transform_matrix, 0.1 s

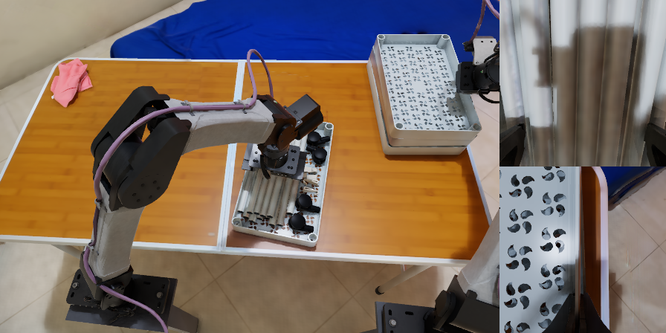R 561 -427 89, 51 4 -86, 6 -100 -1, 2. L 308 20 38, 18 0 -98, -12 -99 -3, 84. Camera -78 0 731, 49 10 -87, 11 -99 -5
right matrix: 0.856 0.057 0.514 0.561 0.045 -0.998 0.036 -0.427 0.516 -0.008 -0.857 0.089; gripper: 0.002
left matrix: 0.977 -0.118 0.176 0.308 -0.121 -0.993 0.005 0.020 0.174 -0.026 -0.984 0.038; gripper: 0.084

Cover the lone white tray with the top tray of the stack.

right gripper: 0.000
left matrix: 0.972 -0.119 0.202 0.306 -0.120 -0.993 -0.010 0.037 0.202 -0.014 -0.979 0.091; gripper: 0.083
